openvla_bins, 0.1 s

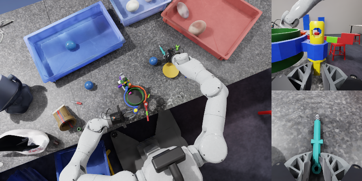R 232 -264 1350, -29 -35 89, 89 -45 11, 18. L -7 138 1139, 93 -30 22, 34 92 -21, 11. Camera 1257, 0 -24 -97

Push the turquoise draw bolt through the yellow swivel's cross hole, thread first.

128 128 128 128 129 128 0 128 128 128 128 128 128 0
